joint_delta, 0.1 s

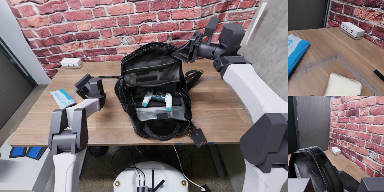R joints -2 123 121 2 -61 -4, 574 -120 334, 51 86 0, 86 -51 7, 22. L joints 0 148 111 18 -42 -27, 664 355 40, 70 68 -24, 72 -65 24, 74. Camera 51 24 632, 69 -1 -73, -3 -100 -2

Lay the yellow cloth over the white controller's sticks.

R500500500500500500497 L502500504472511489500
